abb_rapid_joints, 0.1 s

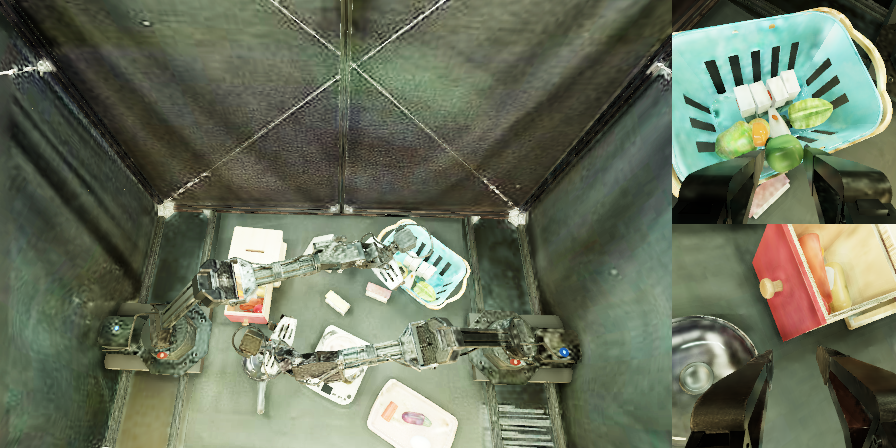R joints 10 51 -40 -46 57 42, 12 195 105, 52 52 -68, 85 -36 38, 34. L joints 17 38 -34 -3 50 -14, 177 -160 166, 13 -56 -82, -87 -47 18, 32. Camera -210 6 1259, 43 1 -90, 3 -100 0
T_ROB_R: MoveAbsJ [9.6,50.8,-40.2,-46.4,56.9,42.2], vmax, fine, tool0;
T_ROB_R: g_MoveTo 34.1;
T_ROB_L: MoveAbsJ [17.3,38.0,-33.5,-3.0,50.1,-14.2], vmax, fine, tool0;
T_ROB_L: g_MoveTo 31.7;

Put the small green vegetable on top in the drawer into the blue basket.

T_ROB_R: g_MoveTo 33.6;
T_ROB_L: MoveAbsJ [17.0,43.7,-42.9,-3.0,50.7,-15.9], vmax, fine, tool0;
T_ROB_L: g_MoveTo 0.0;
